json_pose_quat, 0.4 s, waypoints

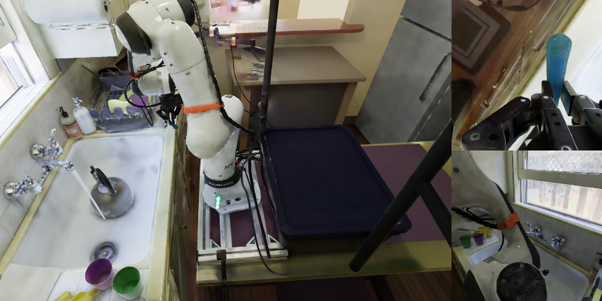R 232 -457 84, -1 -1 -100, 83 55 -1, 18. Camera 4 626 862, -4 -74 -67, -100 5 0
{"arm": {"position": [0.232, -0.457, 0.084], "rotation": [0.001, -0.472, -0.881, 0.004], "gripper": 0.018}}

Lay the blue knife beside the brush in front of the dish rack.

{"arm": {"position": [0.241, -0.555, 0.068], "rotation": [0.002, -0.681, -0.732, -0.003], "gripper": 0.000}}
